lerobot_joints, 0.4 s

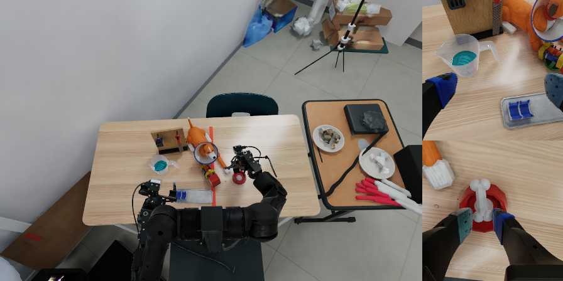R joints 39 24 -52 63 48 -15 -70, 326 -143 69, 10 2 -99, 21 -98 0, 20. L joints 48 -20 -23 123 -26 -18 16, 223 216 202, 86 -18 -47, -21 -98 0, 88. Camera -122 -6 1276, 46 1 -89, -2 -100 -1
{"right_j1.pos": 38.5, "right_j2.pos": 24.3, "right_j3.pos": -51.7, "right_j4.pos": 63.1, "right_j5.pos": 47.7, "right_j6.pos": -15.4, "right_j7.pos": -70.2, "right_grip.pos": 21, "left_j1.pos": 48.3, "left_j2.pos": -20.1, "left_j3.pos": -23.0, "left_j4.pos": 123.0, "left_j5.pos": -26.4, "left_j6.pos": -18.2, "left_j7.pos": 16.5, "left_grip.pos": 94}

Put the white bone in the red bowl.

{"right_j1.pos": 40.3, "right_j2.pos": 24.5, "right_j3.pos": -52.8, "right_j4.pos": 62.8, "right_j5.pos": 48.8, "right_j6.pos": -14.3, "right_j7.pos": -76.5, "right_grip.pos": 0, "left_j1.pos": 48.3, "left_j2.pos": -20.1, "left_j3.pos": -23.0, "left_j4.pos": 123.0, "left_j5.pos": -26.4, "left_j6.pos": -18.2, "left_j7.pos": 16.5, "left_grip.pos": 94}
